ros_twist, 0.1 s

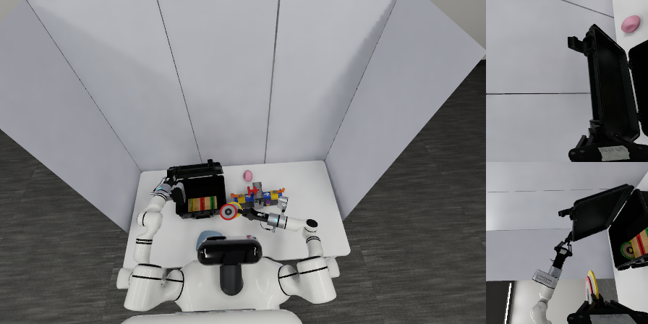R 336 -27 283, 29 96 0, 1 0 -100, 3. L 544 281 328, 91 -13 -39, -40 -4 -92, 11. Camera -125 -44 1376, 56 -1 -83, -4 -100 -2

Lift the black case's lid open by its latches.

right_twist: {linear: {x: 0.000, y: 0.000, z: 0.000}, angular: {x: 0.00, y: 0.00, z: 0.00}}
right_gripper: {position: 0.000}
left_twist: {linear: {x: 0.060, y: 0.007, z: 0.013}, angular: {x: 0.00, y: 0.00, z: 0.00}}
left_gripper: {position: 0.000}
